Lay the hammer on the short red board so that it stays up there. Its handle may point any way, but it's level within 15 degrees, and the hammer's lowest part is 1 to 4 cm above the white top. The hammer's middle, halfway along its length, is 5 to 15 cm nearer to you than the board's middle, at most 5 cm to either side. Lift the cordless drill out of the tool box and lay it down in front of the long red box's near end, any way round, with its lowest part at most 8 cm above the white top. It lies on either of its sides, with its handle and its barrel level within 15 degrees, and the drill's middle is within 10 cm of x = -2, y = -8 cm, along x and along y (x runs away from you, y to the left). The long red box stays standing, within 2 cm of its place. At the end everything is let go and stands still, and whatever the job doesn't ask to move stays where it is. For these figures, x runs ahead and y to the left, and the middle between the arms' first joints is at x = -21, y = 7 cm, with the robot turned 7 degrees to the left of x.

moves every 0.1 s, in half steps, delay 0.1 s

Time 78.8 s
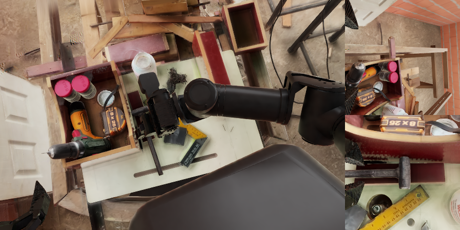C578 R479728280475597492592526530030e576644277 L413663249488559580599502513095e473624132

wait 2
R506482502
R511462504
R518444509
R524436511
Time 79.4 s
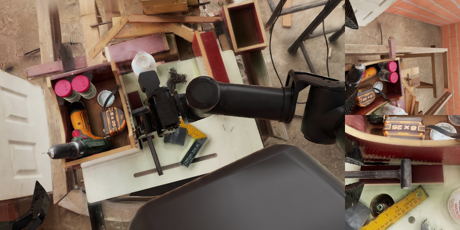C578 R480723279475597492592526530030e578643278 L413663249488559580599502513095e473624132

R530424511
R536414513
R537410516
R536410518
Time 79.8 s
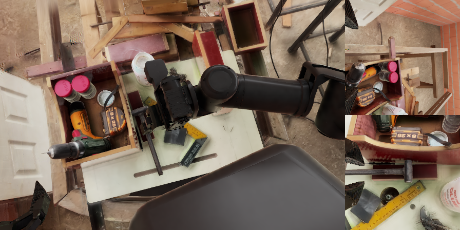C578 R486707281475597491592526530030e585640280 L413663249488559580599502513095e473624132

R522444515e527472525
R507480509e513480517
R505500504
hold
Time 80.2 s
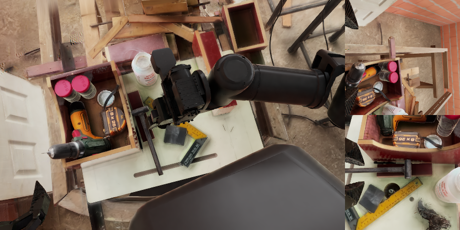C578 R490698282475597492592526530030e590636283 L413663249488559580599502513095e472624132

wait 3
R521496508502500501500 L498504506498508499500
R541492515506500502500 L496508511499514497500
R562490523508500503500 L490512516497520497491e418486491
R570490524508500503500e574454508 L489514519497522497491e407482493
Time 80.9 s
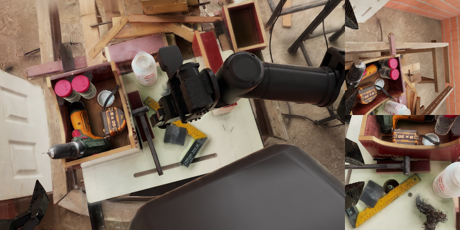C578 R494697284474596494591527531030e596634284 L413664250495559580600500506095e466624132

R574492525506500500500e574446506 L486518516494524498492
R577490528509500499500 L490518516496524494490
R574488529508500501500 L487514519498524495493
R575490528508500501500 L489514519497522497495
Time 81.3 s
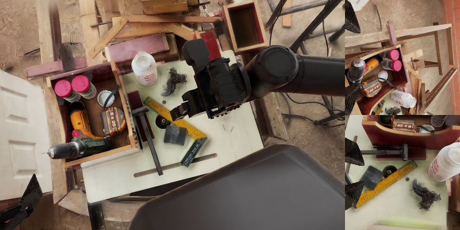C578 R508694289471596499591527532030e610625283 L411667254511561578599497489084e449622132

R577494528508500501500 L489516519497522497492
R578494526508500501500 L491516518497524497493
R578496526506500500500 L487518517497524497495
R578496526508500501500 L491518514495524496492
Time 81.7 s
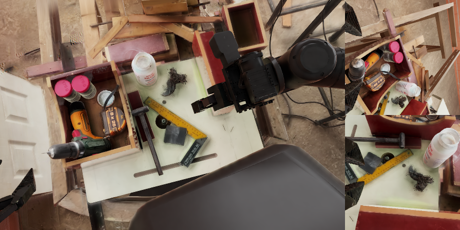C578 R521692294469595503590528534030e623614280 L410670257525562574596494472077e436621137

R578498531510500502500 L491518512496522494493
R578500526509498499500 L491518512498522495495
R580500527509500499500 L492520510497522497495
R577500528510500502500 L493522508495524496500
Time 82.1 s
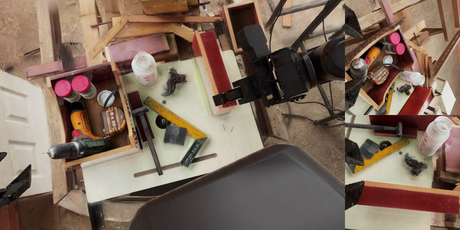C578 R535691300466594509589528537030e632600275 L409674260539563567590490457070e425619143

R579502529510500502500 L493522508495524496500
R580502527511500500500 L492526505497522497500
R580504525509500499500 L495528502497524497500
R579504523508500501500 L496528501495524496500
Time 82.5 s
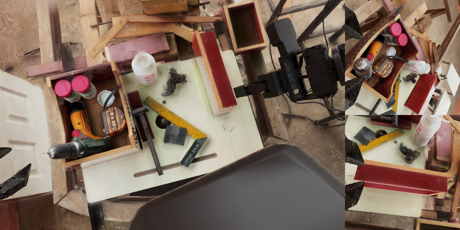C578 R548690306463592516587528539030e638585270 L408678261552563557581486442068e416617150

R581506528508500501500 L494528498495522496500
R583506528509500499500 L495528496498522495500
R581506530509502499500 L498530495498522495500
R580506527509502499500 L497530497497524497500
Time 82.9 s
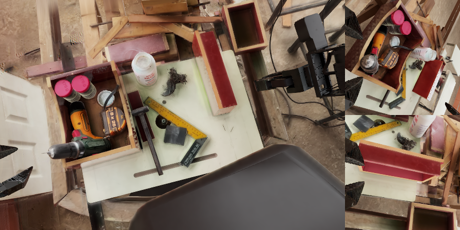C578 R561690312460589521586528542030e640573266 L408684260563562546569482430068e409616159

R581506528508500501500e494450493 L497528497495524496500
R580504527508500501500e492456497 L495526496495522496500
R582508521507500498500 L496520499499516497500
R568508517506500500500 L497514503501512498500
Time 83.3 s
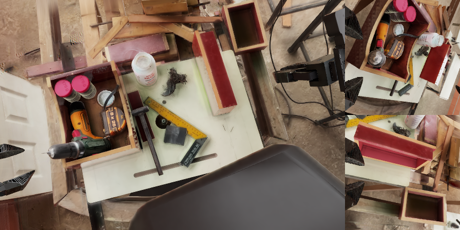C578 R575690318458586527585528544030e639565264 L408689258571562533556478420068e405618168

R558506517506500500500 L497510501500508500500
R548506515 L497506501500506500500
R538504512503502499500 L500504500498506499500
R530502511 L499504502
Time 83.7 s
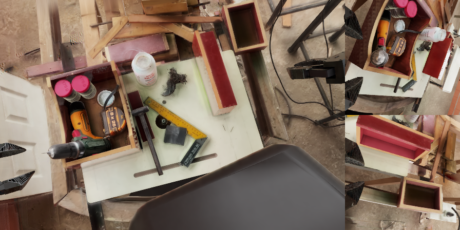C578 R584690321457585531585527545030e639562263 L408691258574561529551477417068e404620172

R526504505503500499500
R523504506
R520504503 Le494488500
R516502504503500499500 Le494488500
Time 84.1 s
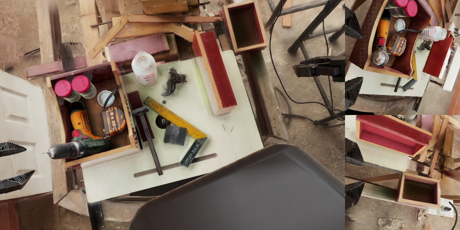C578 R588690323456584532585527546030e639562262 L408691258574561528550477417068e404620173

R516502504
R516504502
R518502504
R512502502
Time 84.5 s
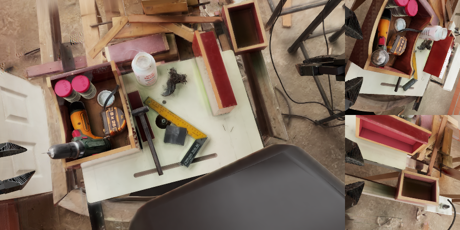C578 R590690324456584533585526546030e639561262 L408691258574561527550477417068e404619173

R506504500
R504504499
R504502499
R504502499
R503504499
R503502499
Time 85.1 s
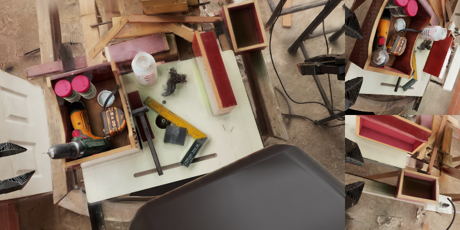C578 R591690324457584533585526546030e639561262 L408691258574561528550477417068e404619173

hold
hold
L519522507505498491500
L536546511510496484500
L536542507507496488500
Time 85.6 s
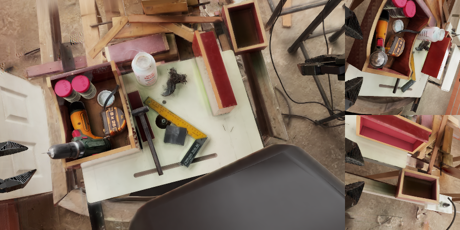C578 R592690324457584533585526546030e639561262 L410694259576558530550478417068e405622174

L536534513505498491500
L540534519507498492500
L538530514503498492500
L530520511502500494500
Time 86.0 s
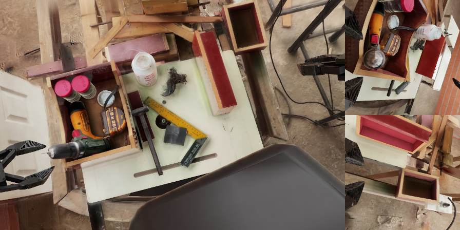C578 R592690324457584533585526546030e639561262 L417701261579551534550478416068e410630177

L527516514
L529518513501500496500
L524514511
L517510506
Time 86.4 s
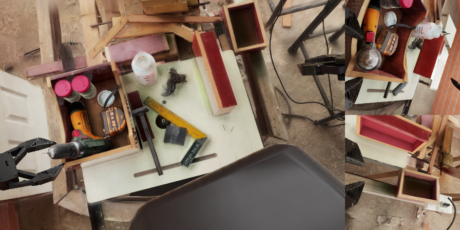C578 R592690324457584533585526546030e639561262 L422705264580549534550477416068e412633178

L515508506
L515506506
L514506503
L511506504
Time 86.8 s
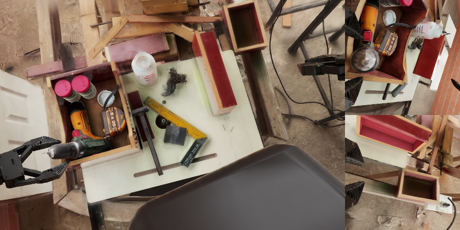C578 R592690324457584533585526546030e639561262 L425706265580549535550478416068e413634179

L511506504
L513506505
L511504504
L508502501501500498460
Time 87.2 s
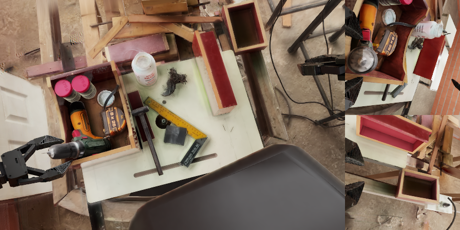C578 R592690324457584533585526546030e639561262 L427707266580549535550477416068e414635179

L504502501501500498460
L502502501500500500460
L500502500500500500460
L501500498500500500460
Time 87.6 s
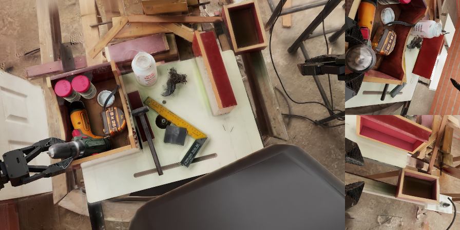C578 R592690324457584533585526546030e639561262 L427707266581548535550477416046e414635179

L501500498500500500460
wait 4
L505498504495500507490
L510494508491500514490
L519488513484502522490
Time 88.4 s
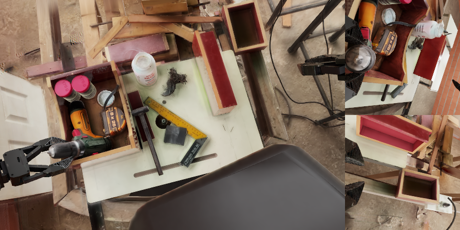C578 R592690324457584533585526546030e639561262 L428707266579551534551477417046e413634178

L526484516478502526490
L534478519477504528490
L537478520479504528490
L537474520480506527490
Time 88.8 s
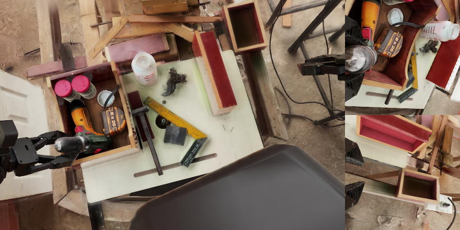C578 R592690324457584533585526546030e639561262 L432705270567570525556474421046e408627177

L535468519480506525490
L524452515491504514490
L514438514
L505420510
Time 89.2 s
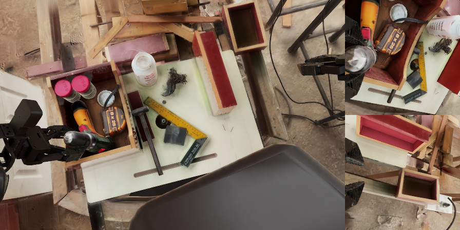C578 R592690324457584533585526546030e639561262 L437700271557581514558472424046e405624182

L503404510
L507394509
L508392507
L540406500504506499490
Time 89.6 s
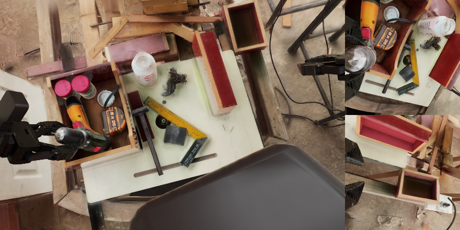C578 R592690324457584533585526546030e639561262 L437684271557581514558472424046e401620181

L570422496506510500490e500504513
L586454491505514498490e507520515
L584476492505512498490
L577490492504510499490
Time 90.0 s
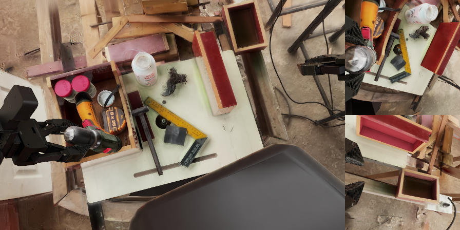C578 R592690324457584533585526546030e639561262 L450673269557581512554473421046e401620183

L580490491505512498490
L580490491505512498490
L578490490504510499490
L580488491504510499490
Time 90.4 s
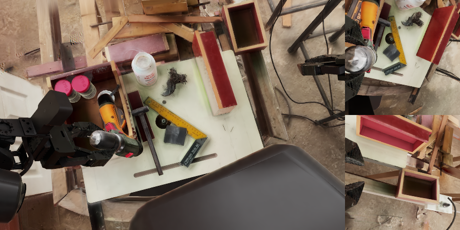C578 R592690324457584533585526546030e639561262 L464673267558581510550474417046e404625187

L580488491505512498490
L579490493505512498490
L579490495505512498490
L580490495505512498490
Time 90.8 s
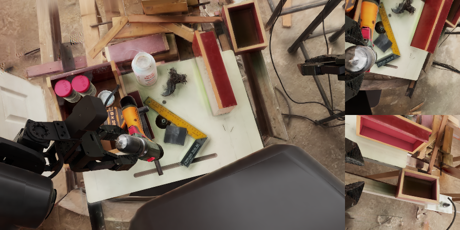C578 R592690324457584533585526546030e639561262 L479673264559580507545475414046e407630194

L583490494505512498490
L582490496504512499490
L582488498505512498490
L579488499505512498490
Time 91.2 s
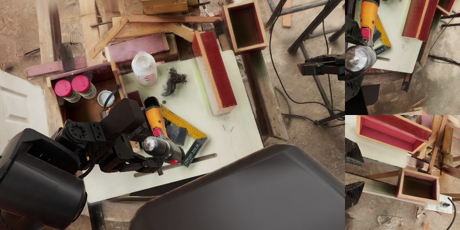C578 R592690324457584533585526546030e639561262 L494673263560580505539476411046e413635205

L575488504503508499490e495464594
L574488512504506501490e508468601
L583486518506506500490e525480601
L591482514505508498490e541492592
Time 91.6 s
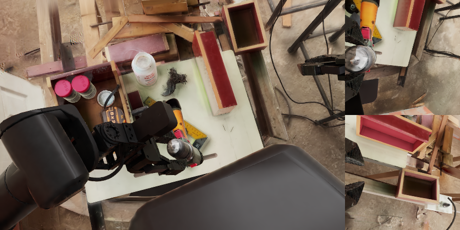C578 R592690324457584533585526546030e639561262 L508674262560580502535477409046e415633218

L585486512503508497490
L581490512503508499490
L582490509501508496490e554500562
L582490509501508496490
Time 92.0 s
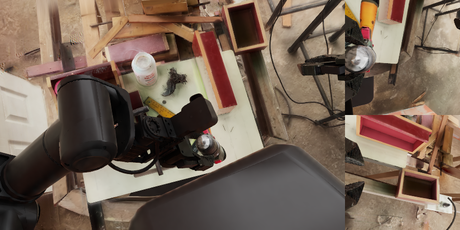C578 R592690324457584533585526546030e639561262 L524673263559580501531478407046e425633233

L579492512501506496490
L581490511501506496490e550486555
L581490511501508498490e545476557
L580490514503508499490
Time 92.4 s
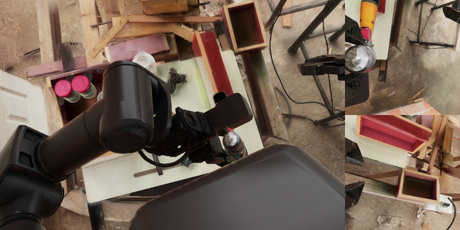C578 R592690324457584533585526546030e639561262 L539673265560580499526478406046e435633242

L580494514503506497490
L581498512501506496490e546474542
L579502510501508496490e541464545
L567520510503508499490
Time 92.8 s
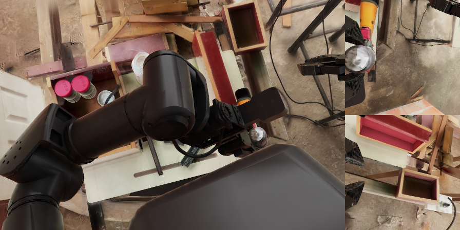C578 R592690324457584533585526546030e639561262 L553674268560580497522479405046e445630250

L559536509
L544532503
L530538498e502486511
L520548499e493490506
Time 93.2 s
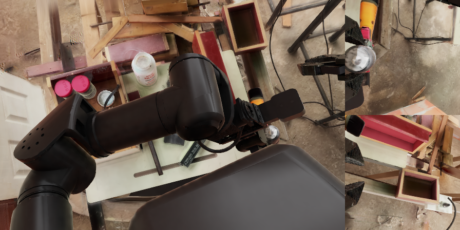C578 R592690324457584533585526546030e639561262 L563682269560580496520481404046e451628254

L506542502
L504536501
L513528498
L510528497
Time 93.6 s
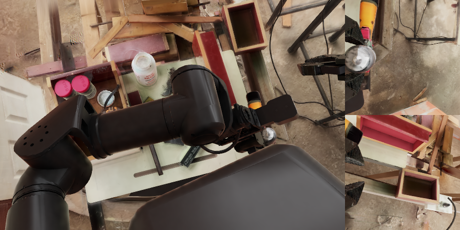C578 R592690324457584533585526546030e639561262 L563692270559580496520481404046e451628254

L507522498
L508512501
L510506502
L510504502
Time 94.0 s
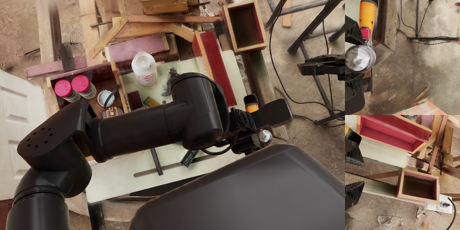C578 R592690324457584533585526546030e639561262 L563698269559581496520481404046e450629253

L510502502
L511500500
L510500502
L510498502
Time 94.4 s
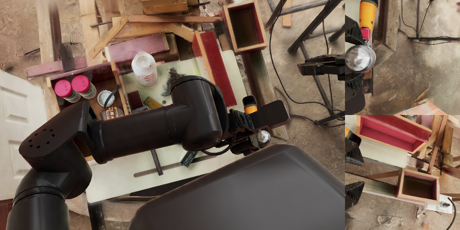C578 R592690324457584533585526546030e639561262 L563701269559581496520481404046e450630252

L510498502
L510494502e503508492
L510490502e502508494
L511486500
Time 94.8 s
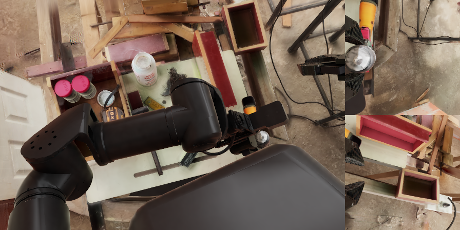C578 R592690324457584533585526546030e639561262 L563703269559581496520481404046e451631251

L513484500
L513484500
L509488503
L508490503
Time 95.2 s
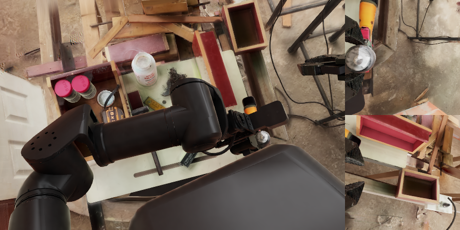C578 R592690324457584533585526546030e639561262 L563702269560580496520480404046e451631251

L504496499
hold
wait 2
L498508499499502497490
L494514498498502495490
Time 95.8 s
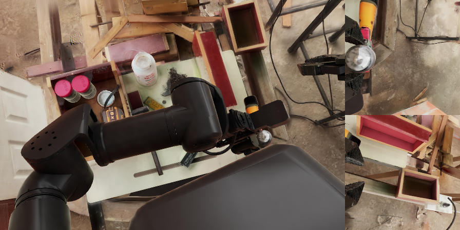C578 R592690324457584533585526546030e639561262 L564701269561579496519480404046e450631251

L488520498497500497490
L485520501496500501490
L492514499
L496512501
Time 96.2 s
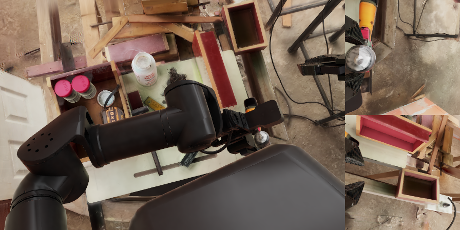C578 R592690324457584533585526546030e639561262 L563703269563578493518477404046e449631250

L497514503
L496516501
L496514499e500512489
L497510497e500512489
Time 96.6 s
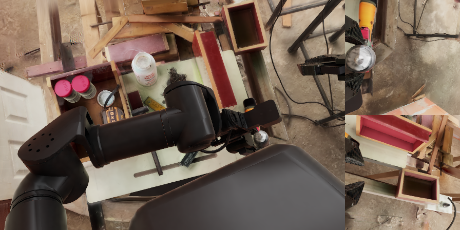C578 R592690324457584533585526546030e639561262 L563704269563577493517478404046e449632250

L495510496
L492510497
L492510497
L492510497
L492510497
L492510497
L492508497
L494508498
L485508494499502504490
L473508492499504508490
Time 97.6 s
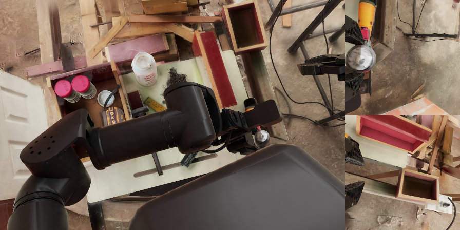C578 R592690324457584533585526546030e639561262 L564704269563577494517478404046e449632249

L455514490499508508490
L447516489500512506490
L444522490501510503490
L447522493502508501490
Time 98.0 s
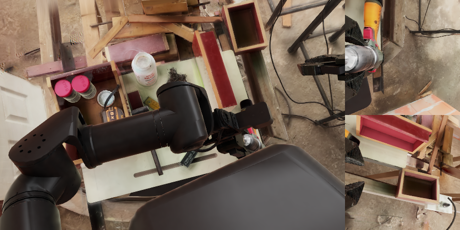C578 R592690324457584533585526546030e639561262 L556707267560579489513477403046e444630249

L451526495504508495490
L455528496507508492490e450508467
L459538496509504488490e451518452
L470542493509502482490
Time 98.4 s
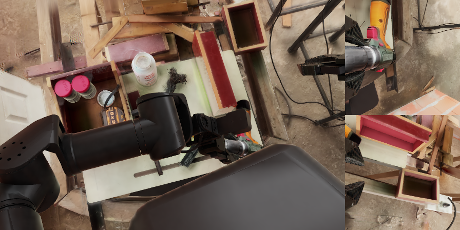C578 R592690324457584533585526546030e639561262 L547713266562577488506480402046e435630245

L475548493511502476490
L479550492508500477490
L485536494505498487490
L492526497504498489490
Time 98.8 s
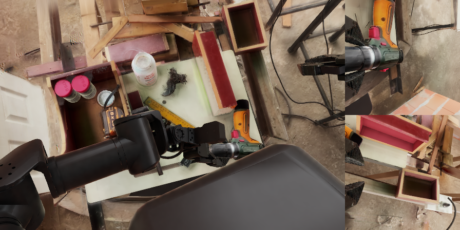C578 R592690324457584533585526546030e639561262 L542721265573568492502487401045e429634235

L498522499506500485490
L498522499506500485490
L498518499504498489490
L498514499503498492490
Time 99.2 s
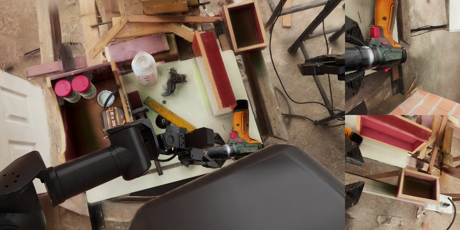C578 R592690324457584533585526546030e639561262 L542726264579561495501490400045e429638231

L498512499503498492490
L499510502503500492490
L499510502502500494490
L499510502502500494490
